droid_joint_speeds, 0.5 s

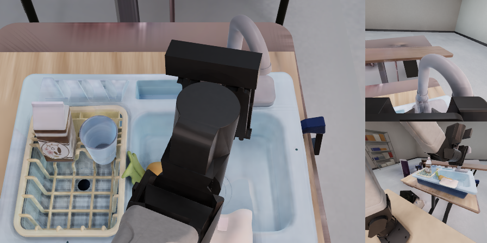R joints -22 97 55 30 -7 -5, 472 -176 141, 95 -25 -20, -24 -97 7, 29. Camera 98 -117 686, 51 0 -86, 0 -100 0

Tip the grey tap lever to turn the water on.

[0.00, 0.00, -0.01, 0.01, 0.00, -0.01, 0.59]
